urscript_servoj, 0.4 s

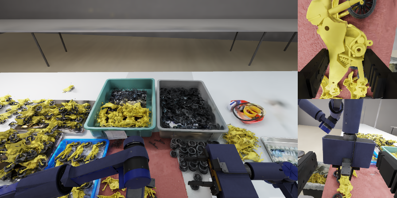R joints -46 68 82 -106 110 77 -79, 516 -120 233, 0 100 0, 100 0 9, 58. L joints -9 99 -17 -80 -56 103 13, 521 36 64, -1 0 -100, -100 4 1, 33. Base. Camera 326 0 653, 78 0 -63, 1 -100 0
servoj([-0.7955, 1.1868, 1.4309, -1.8514, 1.9117, 1.3402, -1.3726]) # right
rq_move(76) # right
servoj([-0.1599, 1.7229, -0.3034, -1.3933, -0.9709, 1.8062, 0.2188]) # left
rq_move(151) # left
set_base([0.000, 0.000, 0.0000])

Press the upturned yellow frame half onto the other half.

rq_move(75) # right
servoj([-0.1402, 1.7214, -0.2802, -1.3732, -0.9524, 1.7822, 0.2247]) # left
rq_move(187) # left
